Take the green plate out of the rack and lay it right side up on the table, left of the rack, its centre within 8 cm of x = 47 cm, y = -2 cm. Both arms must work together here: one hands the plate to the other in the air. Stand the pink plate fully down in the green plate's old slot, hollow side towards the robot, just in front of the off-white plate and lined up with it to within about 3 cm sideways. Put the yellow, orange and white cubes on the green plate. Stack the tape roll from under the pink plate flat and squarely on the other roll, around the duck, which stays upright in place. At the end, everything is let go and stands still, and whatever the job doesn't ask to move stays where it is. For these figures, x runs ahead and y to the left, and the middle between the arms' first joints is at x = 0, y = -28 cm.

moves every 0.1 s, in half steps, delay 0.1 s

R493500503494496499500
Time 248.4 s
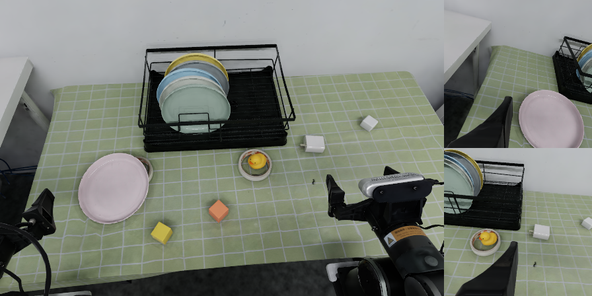C558 R566620311491539592599493513100 L416618294490537592596479519100

R487498508486492496500
R482498513483490495500
R479490519483488495500
R465490531483482491490
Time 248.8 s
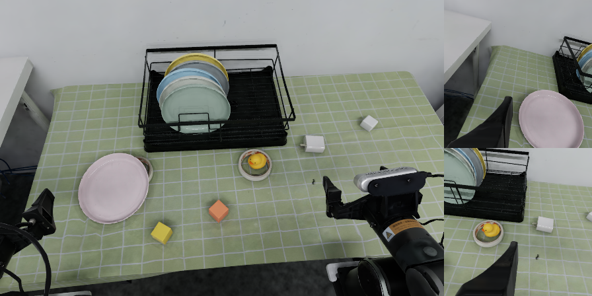C558 R564622311488549586598492518100 L416618294490537592596479519100

R451492541481474491490
R425490563488462488484
R407490579496454485489
R388488596509450483482
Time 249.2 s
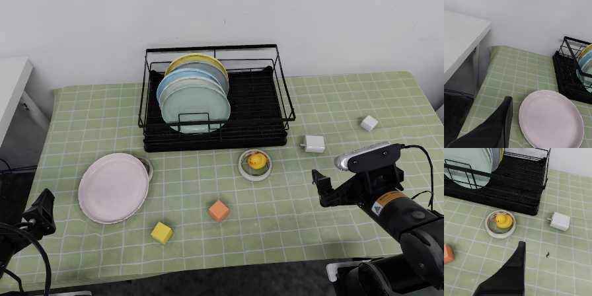C558 R554623319477561576593490536080 L416618294490537592596479519100

R377488604519450481487
R372488610532456477481
R376488610540464474487
R384488612549476469482
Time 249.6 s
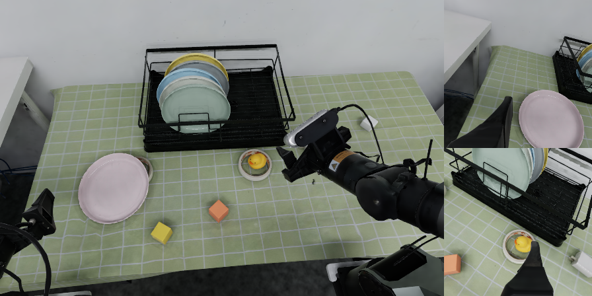C558 R534624335463558573577475558056 L416618294490537592596479519100

R386490608552480466488
R394488599556486466485
R405488591554492468490
R429488568542498474491
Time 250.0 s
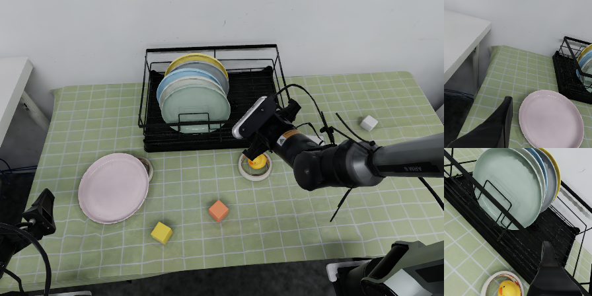C558 R516624351464543583563446556035 L416618294490537592596479519100

R450488549533500481500
R466492535524502488495
R471494528520502489500
R481494517515502494500
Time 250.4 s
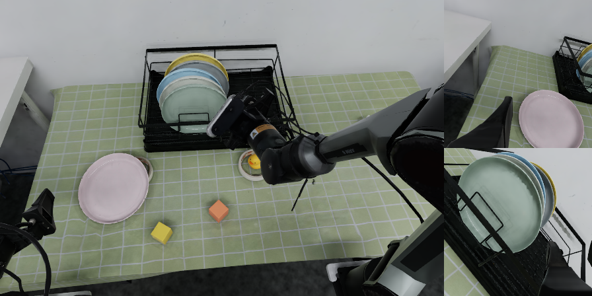C558 R509624358468534588557433547028 L416618294490537592596479519100

R490494511509502497500
R495494505
R495494503
R495494503
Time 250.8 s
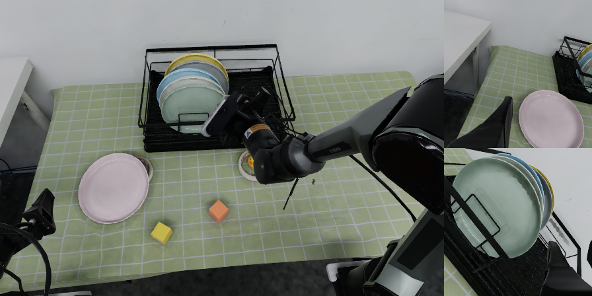C558 R508624358469533589557431545028 L416618294490537592596479519100

R495496503
R497496504
R498496502
hold
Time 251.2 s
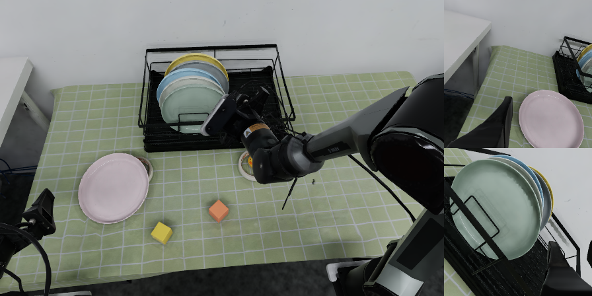C558 R508623359469532590557431544028 L416618294490537592596479519100

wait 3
R487514516
R473528532502502500500
R466536551
R466534562
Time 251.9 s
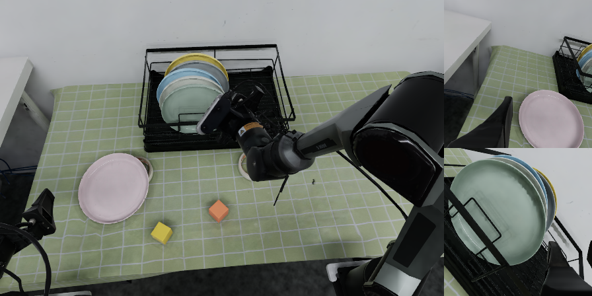C558 R504627363470531590556430543028 L416618294490537592596479519100

R472526561
R481522560500502502500
R487520547
R490518537
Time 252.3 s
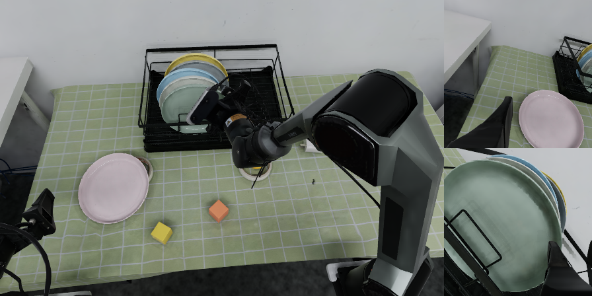C558 R499630373470529591558430541028 L416618294490537592596479519100

R495514521
R498510512
R501508504
R502508502
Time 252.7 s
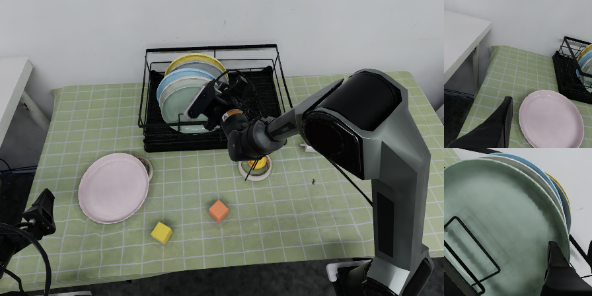C558 R498631375471529591558430541028 L416618294490537592596479519100

R502506500
R502506500
R502506500
hold
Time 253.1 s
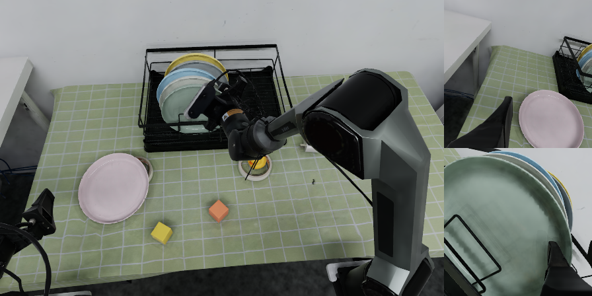C558 R498632375470530591558430542028 L416618294490537592596479519100

hold
hold
hold
R500500500502500500472
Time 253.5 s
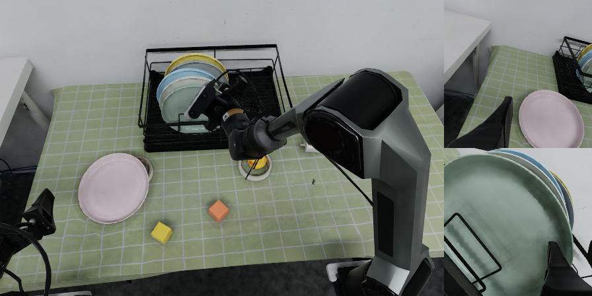C558 R498632375470531590557430543028 L416618294490537592596479519100

R500500500500500500472
R500500500500500500486
R502496500
hold
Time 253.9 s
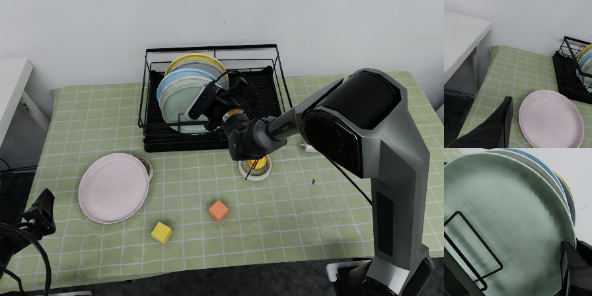C558 R498632375470531590557430543005 L416618294490537592596479519100

hold
R502480500
R502466500
R502450500504500503496
R500436498505502505496
R501422496509502505496
R501416494513502506496
